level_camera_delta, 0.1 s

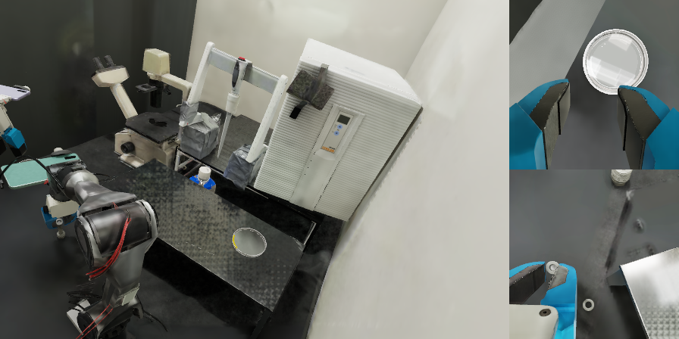R -373 711 590, -33 87 37, 74 -1 67, 16. L -636 685 813, -1 95 30, 100 1 -1, 45. Camera 782, 15 54 83, 96 -27 0

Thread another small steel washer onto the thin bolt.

R500502499497500498485 L500500500500500500499
